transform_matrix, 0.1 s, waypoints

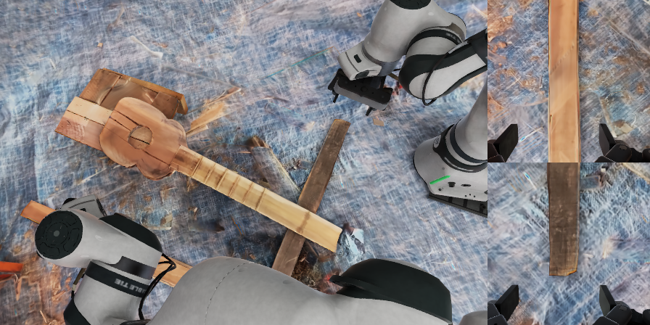R 285 -295 109, 1 15 -99, 100 -9 0, 89. L 703 259 130, 11 0 -99, -5 -100 0, 88. Camera 397 238 1000, 11 -30 -95, -94 -34 0
right matrix: 0.088 0.996 0.011 0.285 0.985 -0.088 0.146 -0.295 0.146 -0.002 -0.989 0.109; gripper: 0.089
left matrix: 0.993 -0.049 0.111 0.703 -0.050 -0.999 -0.002 0.259 0.111 -0.003 -0.994 0.130; gripper: 0.088

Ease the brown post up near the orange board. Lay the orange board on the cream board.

done
